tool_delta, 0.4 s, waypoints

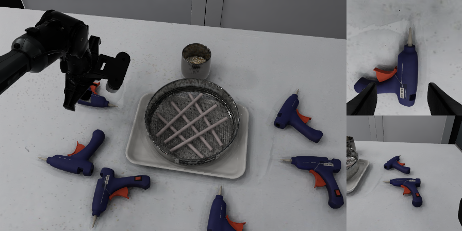R 262 548 130, 11 28 95, 99 -4 -10, 104. L -183 641 522, -1 96 26, -27 25 -93, 53. Camera 718, 0 82 57, 100 0 0

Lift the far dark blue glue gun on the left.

R529490499504490510460 L506501523491498500499
